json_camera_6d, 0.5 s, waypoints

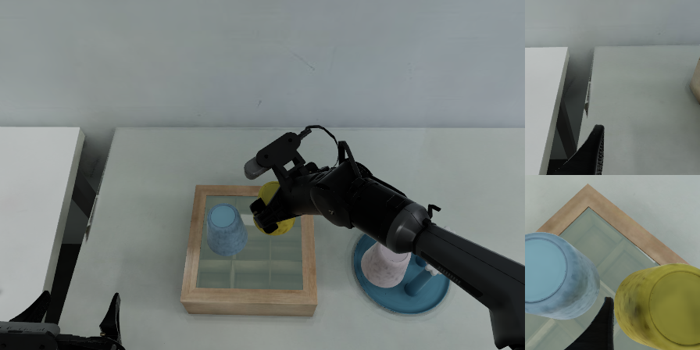R 26 39 682, -34 10 94, 78 -53 34, 84. L -277 192 603, 1 -61 79, 100 4 2, 100. Camera 763, -1 -55 -84
{"right": {"position": [0.026, 0.039, 0.682], "rotation": [-0.532, -0.840, -0.105, 0.775, -0.533, 0.338], "gripper": 0.084}, "left": {"position": [-0.277, 0.192, 0.603], "rotation": [0.041, -0.793, -0.608, 0.999, 0.041, 0.015], "gripper": 0.100}}

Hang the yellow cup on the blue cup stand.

{"right": {"position": [0.023, 0.038, 0.692], "rotation": [-0.533, -0.840, -0.104, 0.775, -0.534, 0.338], "gripper": 0.048}, "left": {"position": [-0.277, 0.192, 0.603], "rotation": [0.041, -0.792, -0.609, 0.999, 0.041, 0.015], "gripper": 0.100}}
